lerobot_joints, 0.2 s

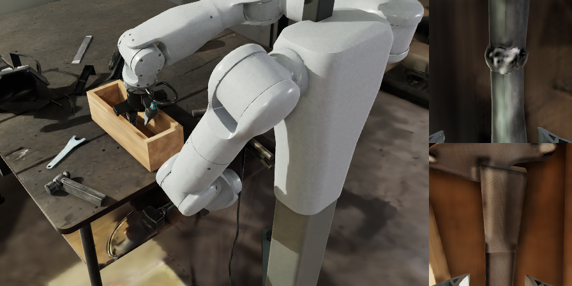R joints 6 -108 -25 -58 2 -6 68, 432 177 397, 26 -3 -97, 12 99 0, 27. L joints 66 -74 -4 -57 3 41 20, 407 73 68, 73 2 -68, -68 -2 -73, 47. Camera -446 660 1107, 60 -51 -62, -65 -76 0
{"right_j1.pos": 5.8, "right_j2.pos": -108.5, "right_j3.pos": -25.3, "right_j4.pos": -57.7, "right_j5.pos": 2.1, "right_j6.pos": -5.9, "right_j7.pos": 68.3, "right_grip.pos": 33, "left_j1.pos": 66.4, "left_j2.pos": -74.2, "left_j3.pos": -3.5, "left_j4.pos": -56.6, "left_j5.pos": 2.9, "left_j6.pos": 41.1, "left_j7.pos": 20.2, "left_grip.pos": 57}

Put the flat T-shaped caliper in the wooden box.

{"right_j1.pos": 5.8, "right_j2.pos": -108.7, "right_j3.pos": -25.4, "right_j4.pos": -57.5, "right_j5.pos": 2.0, "right_j6.pos": -6.0, "right_j7.pos": 68.4, "right_grip.pos": 34, "left_j1.pos": 66.4, "left_j2.pos": -74.2, "left_j3.pos": -3.5, "left_j4.pos": -56.6, "left_j5.pos": 2.9, "left_j6.pos": 41.1, "left_j7.pos": 20.2, "left_grip.pos": 58}
